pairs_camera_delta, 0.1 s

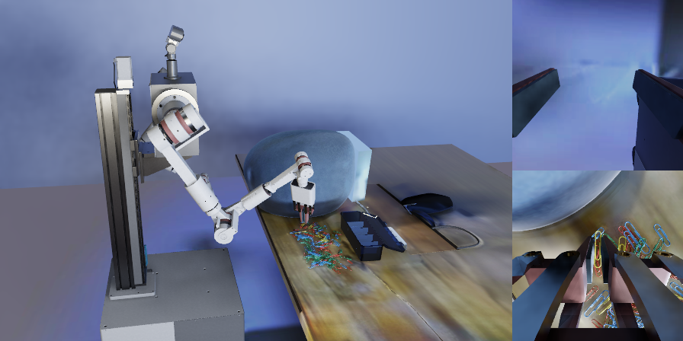R 188 187 1954, 10 73 68, 89 24 -40, 8. L -170 313 2668, 30 88 38, 18 34 -92, 78. Base. Camera 873, 0 -94 -34

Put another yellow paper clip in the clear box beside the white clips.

R: position x=+1 y=+0 z=+2 rotation rx=+0.1 ry=+0.0 rz=-0.1 grip=-1 | L: position x=+0 y=+0 z=+0 | base forward=+0 left=+0 turn_left=+0.0
